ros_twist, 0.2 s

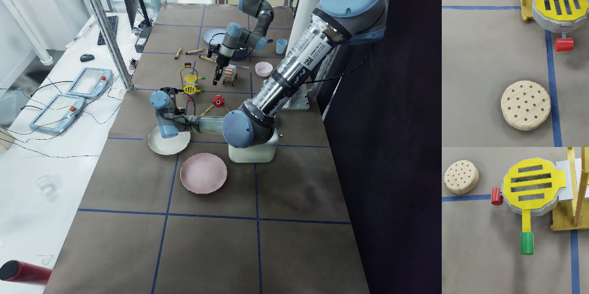R 437 27 111, 33 24 -91, 4 -97 -24, 35. L 644 262 72, 0 -52 -85, -100 0 1, 41. Camera 371 1121 1008, 1 -57 -82, -100 -4 1

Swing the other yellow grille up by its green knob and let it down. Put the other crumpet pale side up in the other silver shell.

right_twist: {linear: {x: 0.000, y: 0.000, z: 0.000}, angular: {x: 0.00, y: 0.00, z: 0.00}}
right_gripper: {position: 0.035}
left_twist: {linear: {x: -0.002, y: -0.003, z: 0.004}, angular: {x: 0.01, y: 0.01, z: 0.01}}
left_gripper: {position: 0.040}
